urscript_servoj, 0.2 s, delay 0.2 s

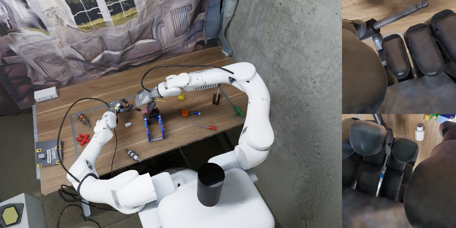R joints 44 -35 -119 -99 -14 7 13, 536 64 180, 15 -8 -99, -62 -78 -3, 35, tips -51 -143 233, -48 -187 232, -8 -128 156, 13 -124 144, 20 -139 139. L joints 14 48 63 -83 1 13 -2, 671 138 71, 7 -49 -87, 97 24 -6, 14, tips -49 159 222, -49 181 222, -16 144 139, 0 148 130, 17 150 127. Camera -195 170 1238, 52 -19 -83, -34 -94 0
servoj([0.7717, -0.6155, -2.0686, -1.7199, -0.2397, 0.1208, 0.2330]) # right
rq_move(161) # right
set_thumb([-0.051, -0.143, 0.233]) # right
set_index([-0.048, -0.187, 0.232]) # right
set_middle([-0.008, -0.128, 0.156]) # right
set_ring([0.013, -0.124, 0.144]) # right
set_little([0.020, -0.139, 0.139]) # right
servoj([0.2498, 0.8306, 1.1071, -1.4558, 0.0170, 0.2196, -0.0383]) # left
rq_move(219) # left
set_thumb([-0.049, 0.159, 0.222]) # left
set_index([-0.049, 0.181, 0.222]) # left
set_middle([-0.016, 0.144, 0.139]) # left
set_ring([0.000, 0.148, 0.130]) # left
set_little([0.017, 0.150, 0.127]) # left

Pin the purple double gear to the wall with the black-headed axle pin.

servoj([0.6997, -0.6564, -2.0719, -2.1032, -0.3058, -0.4355, 0.2021]) # right
rq_move(153) # right
servoj([0.2515, 0.9622, 1.0421, -1.5384, -0.1922, 0.1804, -0.2584]) # left
rq_move(255) # left
